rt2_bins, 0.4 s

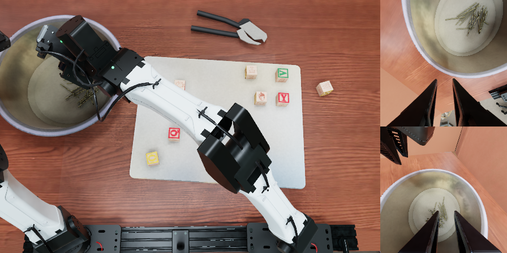R 398 262 183, 44 66 -61, 89 -41 20, 26. L 348 443 195, 9 5 -99, -64 -77 -10, 27. Camera 16 -7 856, 31 -1 -95, -1 -100 1

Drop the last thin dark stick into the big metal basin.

0 127 129 128 128 128 128 185 128 128 128 128 128 128 186
